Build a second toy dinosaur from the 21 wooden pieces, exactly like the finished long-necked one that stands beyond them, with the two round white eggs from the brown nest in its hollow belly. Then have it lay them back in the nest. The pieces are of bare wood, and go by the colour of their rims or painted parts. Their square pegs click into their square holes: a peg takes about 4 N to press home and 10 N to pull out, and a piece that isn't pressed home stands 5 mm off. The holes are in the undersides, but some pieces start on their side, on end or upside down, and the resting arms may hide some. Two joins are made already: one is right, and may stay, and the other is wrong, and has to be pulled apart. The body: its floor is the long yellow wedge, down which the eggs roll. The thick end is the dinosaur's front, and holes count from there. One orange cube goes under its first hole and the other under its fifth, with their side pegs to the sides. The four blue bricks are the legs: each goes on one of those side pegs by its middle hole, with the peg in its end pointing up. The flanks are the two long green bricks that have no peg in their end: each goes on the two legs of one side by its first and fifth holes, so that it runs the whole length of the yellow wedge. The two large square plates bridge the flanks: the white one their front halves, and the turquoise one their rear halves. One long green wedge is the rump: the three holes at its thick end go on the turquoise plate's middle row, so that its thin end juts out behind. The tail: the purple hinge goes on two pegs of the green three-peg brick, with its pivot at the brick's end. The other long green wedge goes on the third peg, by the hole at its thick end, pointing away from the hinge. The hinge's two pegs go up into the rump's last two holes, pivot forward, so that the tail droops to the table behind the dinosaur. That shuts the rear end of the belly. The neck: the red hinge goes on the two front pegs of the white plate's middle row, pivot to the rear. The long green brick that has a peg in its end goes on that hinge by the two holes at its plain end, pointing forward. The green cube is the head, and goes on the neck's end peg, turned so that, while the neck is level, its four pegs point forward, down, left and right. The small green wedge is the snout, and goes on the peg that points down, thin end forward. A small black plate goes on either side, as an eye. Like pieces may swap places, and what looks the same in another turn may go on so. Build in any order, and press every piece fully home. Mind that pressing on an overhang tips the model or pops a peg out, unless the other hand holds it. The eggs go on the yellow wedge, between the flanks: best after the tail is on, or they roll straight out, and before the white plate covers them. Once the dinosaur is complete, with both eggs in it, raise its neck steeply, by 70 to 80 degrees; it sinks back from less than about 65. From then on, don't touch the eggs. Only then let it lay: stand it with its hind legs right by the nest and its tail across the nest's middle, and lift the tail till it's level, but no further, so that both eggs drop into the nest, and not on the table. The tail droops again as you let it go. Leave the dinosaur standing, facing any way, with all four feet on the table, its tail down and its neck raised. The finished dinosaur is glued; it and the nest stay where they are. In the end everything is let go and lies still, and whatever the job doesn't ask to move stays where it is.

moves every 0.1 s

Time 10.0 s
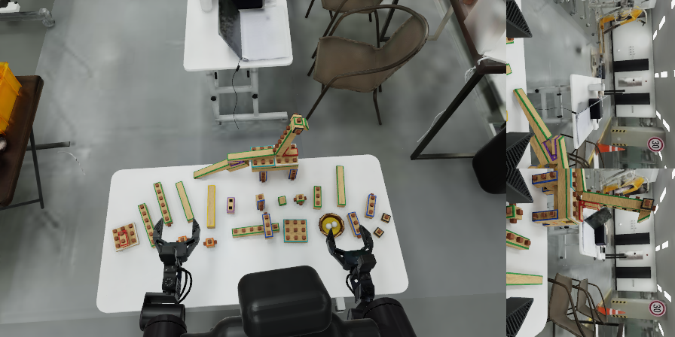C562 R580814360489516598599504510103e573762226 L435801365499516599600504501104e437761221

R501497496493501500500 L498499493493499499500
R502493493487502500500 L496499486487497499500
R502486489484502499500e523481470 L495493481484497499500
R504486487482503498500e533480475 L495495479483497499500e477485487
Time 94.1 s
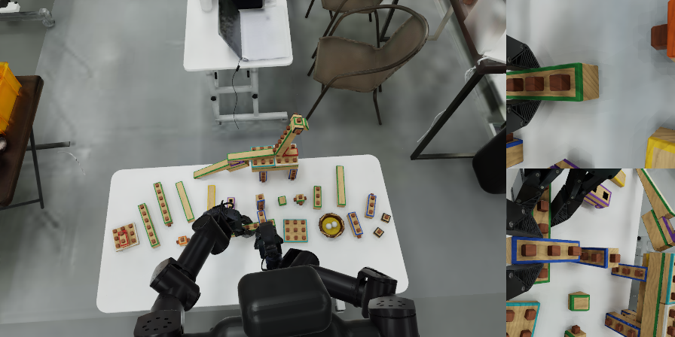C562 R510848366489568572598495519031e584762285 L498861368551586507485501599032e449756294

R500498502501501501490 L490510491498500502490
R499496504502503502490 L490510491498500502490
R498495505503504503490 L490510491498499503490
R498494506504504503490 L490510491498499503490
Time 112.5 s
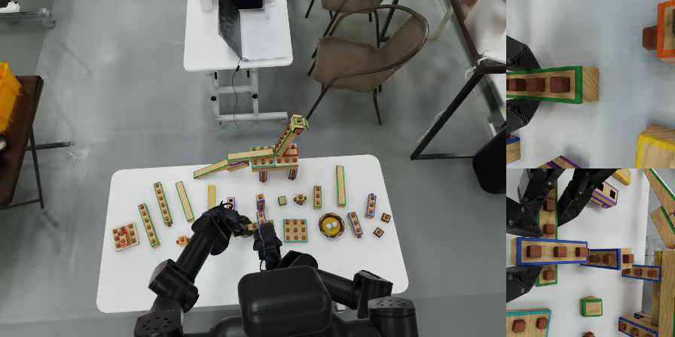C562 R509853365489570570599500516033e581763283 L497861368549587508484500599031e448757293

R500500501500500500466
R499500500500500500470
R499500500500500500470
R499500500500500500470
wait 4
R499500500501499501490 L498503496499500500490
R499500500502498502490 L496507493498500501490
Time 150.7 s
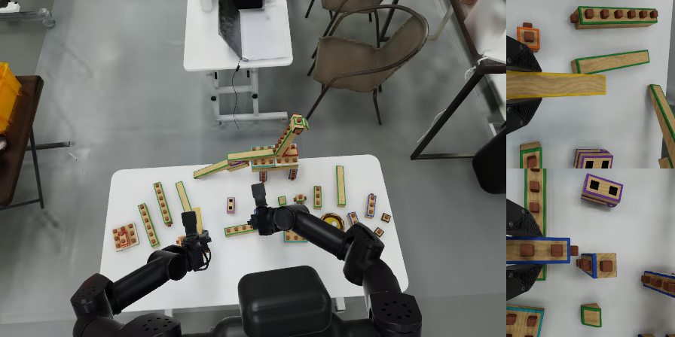C562 R506844371494595530599501517031e573748309 L445845358492586550599499516031e401741275

L477497472
L478498473501498501490
L481500476
L485502477
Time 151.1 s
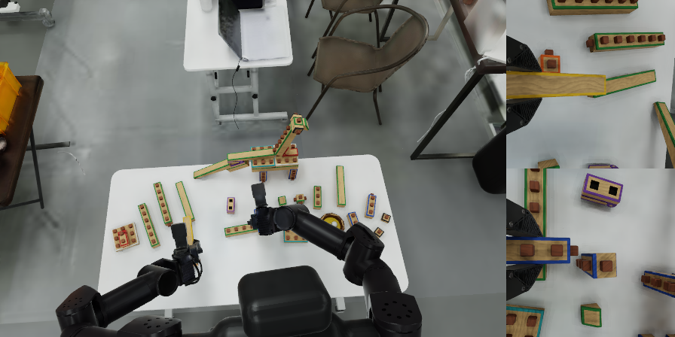C562 R506844371494595530599501517031e573748309 L438844348491585551598500519031e395737268

L486502481500499500490
L489502485
L492502488
L495501493
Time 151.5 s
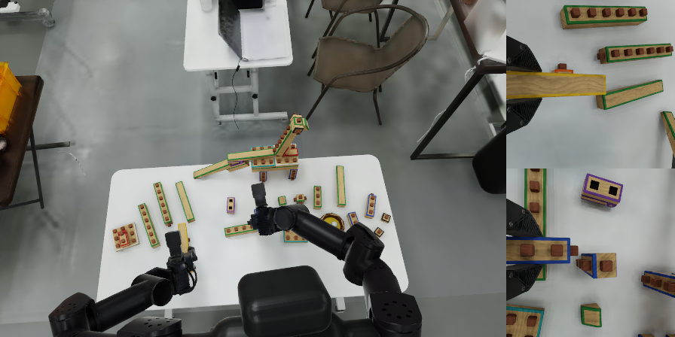C562 R506844371494595530599501517031e573748309 L434845342490585551598500520031e393735264

L497503496
L498505498
L497506497
L498506497500499500490e502505494
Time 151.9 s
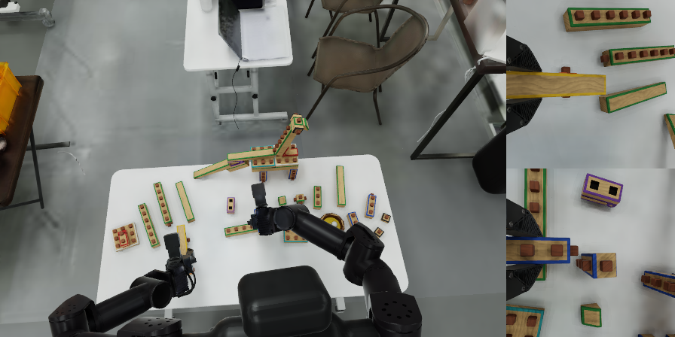C562 R506844371494595530599501517031e573748309 L433847341490585551598500520031e393735263

L498506497e502506494
L498506497
L498503499
hold
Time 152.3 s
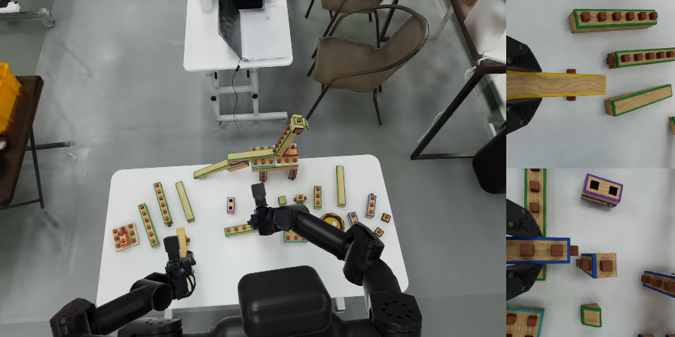C562 R506844371494595530599501517031e573748309 L432849340490586551598500520031e393736262

L500499502
L500499502
L500499502
L500499503
L500499503
L500499502
L500499502
L500499502
L500499502
L500499502
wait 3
L500501502
L499501504501500499490
L499502503
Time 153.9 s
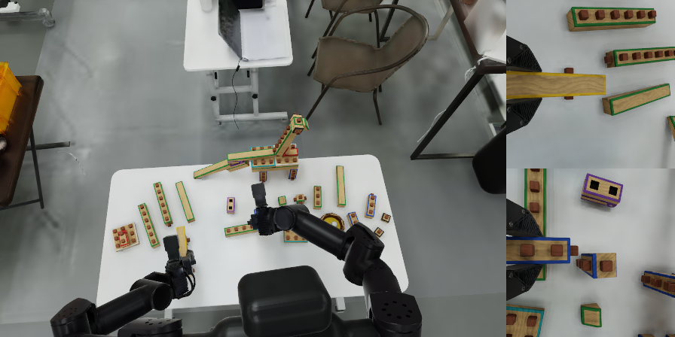C562 R506844371494595530599501517031e573748309 L432849341491585552598499520031e393736262

L498503501
L500503499
L500502499
hold
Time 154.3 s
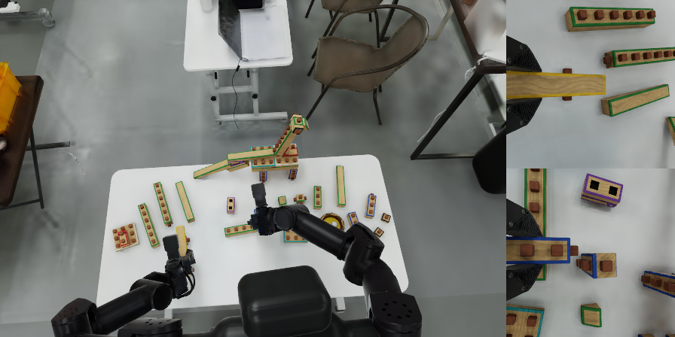C562 R506844371494595530599501517031e573748309 L432849341490585552598499520031e394737262

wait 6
L500501498
L500501497500501501490
L500500498
hold
hold
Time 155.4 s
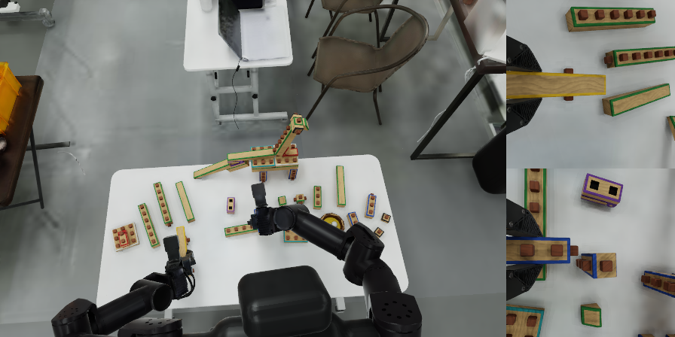C562 R506844371494595530599501517031e573748309 L432850341490585552598499520031e394737262

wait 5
L500501500
L500502501
L500502501
L501502501
L501502501
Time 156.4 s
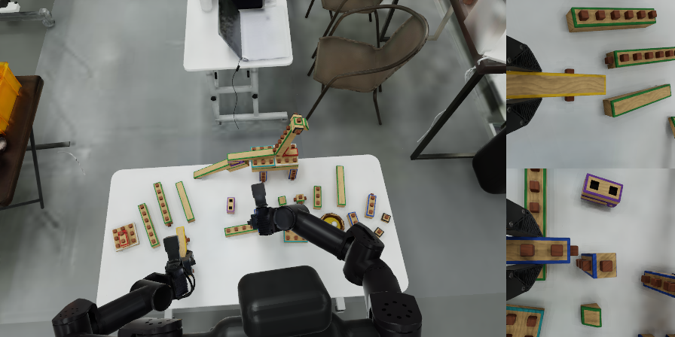C562 R506844371494595530599501517031e573748309 L432850341490585552598500520031e394737262

L501503501
L501503501
L501503500
L501501500
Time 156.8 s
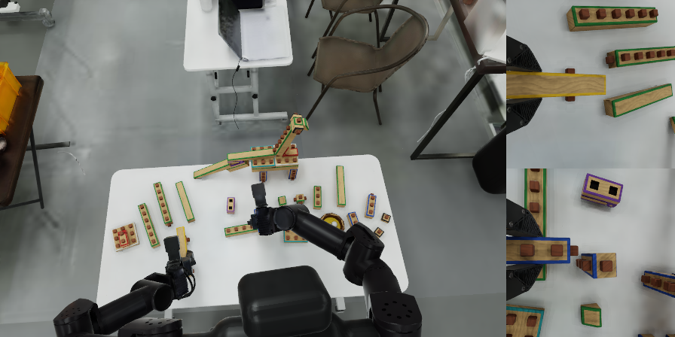C562 R506844371494595530599501517031e573748309 L432851341490585552598500519031e394738262

hold
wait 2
L500503500500499499490
L500505499
L500506498
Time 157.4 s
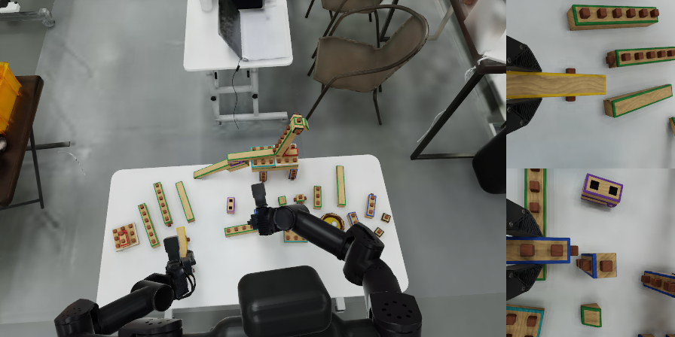C562 R506844371494595530599501517031e573748309 L432852341490585552598499520031e395738262

L500506497
L499507495498500499490
L499508492
L499508492
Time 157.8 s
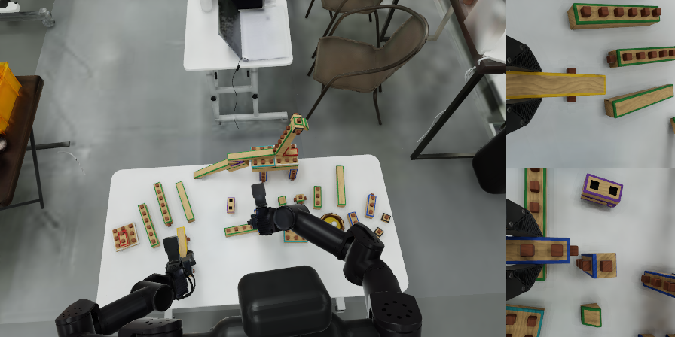C562 R506844371494595530599501517031e573748309 L432853341491585553598498520031e395739262

L499509490497500501490
L500500500500500500490
hold
hold
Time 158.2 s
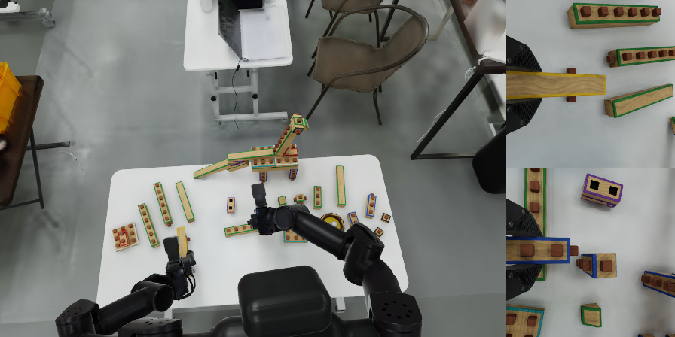C562 R506844371494595530599501517031e573748309 L432853341491584553598498520031e395738262

hold
hold
R500480498501499501490 L504484497498502498490
R500461496501498502490 L509468496496504495490
R501464491505494507490 L514461501496507492490
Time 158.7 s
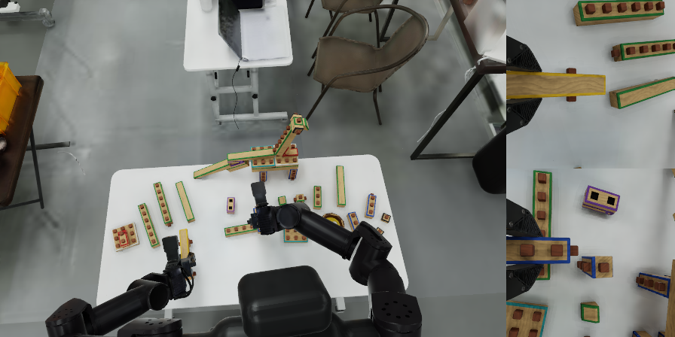C562 R505835370490595531598503520031e579748308 L436846338498588548598493516031e391733261

R502476484509490511490 L518463502496509490490
R506492484505493507490 L511477502497506493490
R505496481504493507490 L511478502497506493490
R501492480508490510490 L518475498494508490490
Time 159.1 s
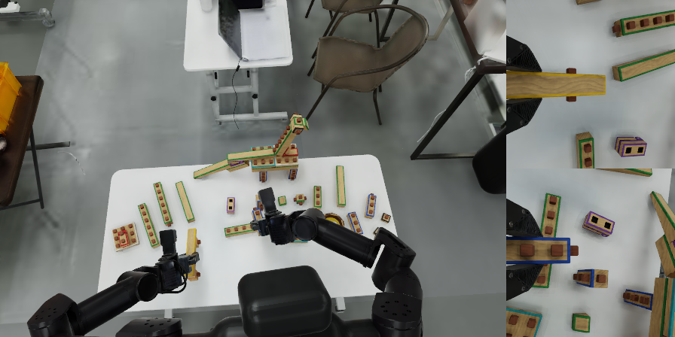C562 R505829365473588538593514533031e594748302 L443837335515590540598481506031e387725262

R505494473509488511490 L520470500494510488490
R505495471508488511490 L520469502495510488490
R505495471508488512490 L520470500494510489490
R505494472508488512490 L521470500494510488490
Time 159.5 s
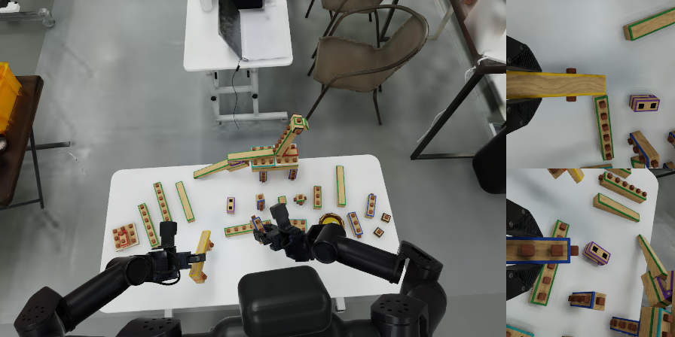C562 R505825355450576543582525551031e609746293 L453826332537589526593463495031e385719263

R506496471508488511490 L520470501494510488490
R505495471508488511490 L518471501494509489490
R505495471507488511490 L521470501494509488490
R505495472507489511490 L522471501494510488490
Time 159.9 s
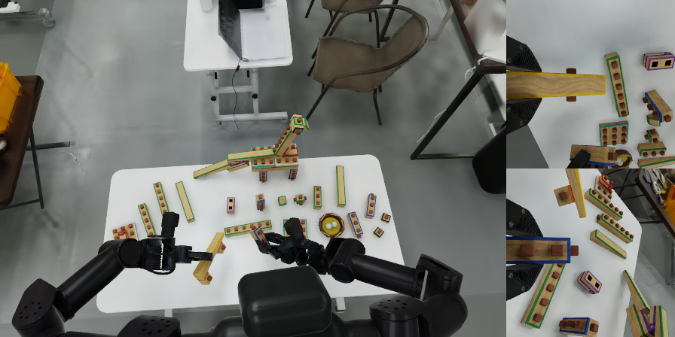C562 R505821346433562541568530567031e618743285 L460817329554584512584448488031e385717267

R503496473508489511490e511499476 L524473500494510488490
R503500472508489511490e506503478 L527474501494509488490
R499506482505493508490 L529493501497506492490
R496512491502496504490 L529510503499503495490e514524511
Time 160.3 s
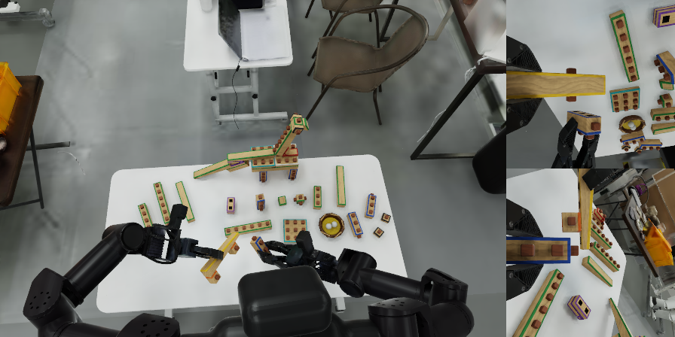C562 R505820337418545535552532579031e620744278 L472810328567575498573434483031e389722274

R490508495501497503490 L526517498499502497490e514524508
R494504497 L522516497
R498502498 L516513499
L512512499
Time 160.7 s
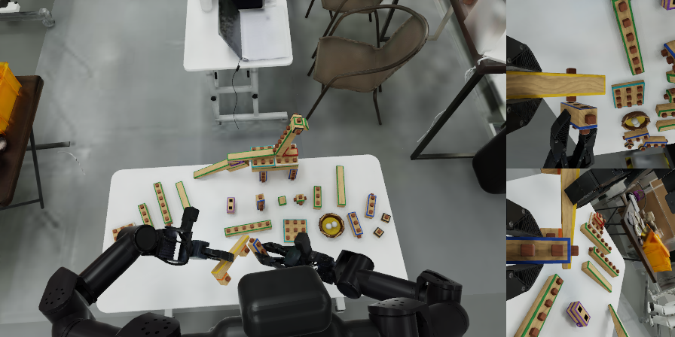C562 R503822336417543534550532581031e618746278 L480816328568573497572432482031e393729276

L510510499
L508509500
L506507500
L506506500
